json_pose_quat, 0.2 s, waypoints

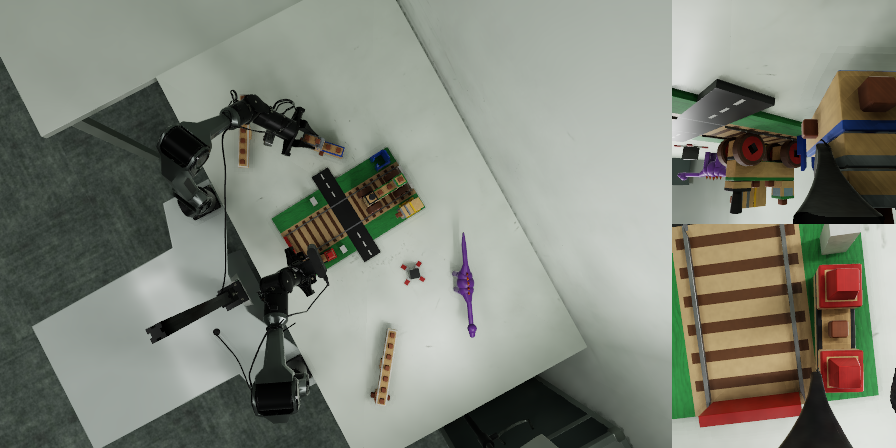R 195 -31 77, 34 -1 -94, -4 -100 -1, 43. L 377 293 69, 53 -55 -64, 72 69 0, 31. Camera 294 -5 1331, 2 4 -100, 88 -47 0
{"right": {"position": [0.195, -0.031, 0.077], "rotation": [0.000, -0.985, 0.020, -0.174], "gripper": 0.043}, "left": {"position": [0.377, 0.293, 0.069], "rotation": [0.387, 0.354, 0.835, -0.167], "gripper": 0.031}}

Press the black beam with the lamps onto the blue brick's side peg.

{"right": {"position": [0.198, -0.031, 0.071], "rotation": [0.001, -0.985, 0.020, -0.174]}, "left": {"gripper": 0.000}}
